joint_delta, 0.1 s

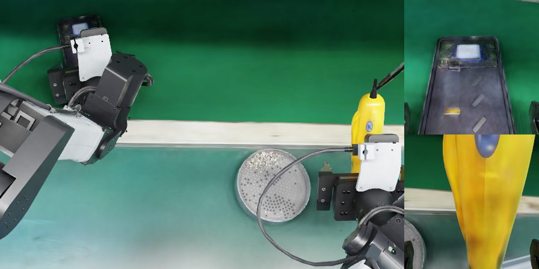R joints -45 45 22 -21 -25 -38, 225 -355 122, 76 -16 -62, -4 -98 21, 98. L joints -32 121 55 27 -38 -28, 451 71 22, 84 20 -51, 24 -97 1, 98. Camera -6 12 865, 35 -15 -92, -4 -99 15

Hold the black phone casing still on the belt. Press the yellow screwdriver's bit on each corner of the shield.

R538567488622548543485 L500518499500500499500
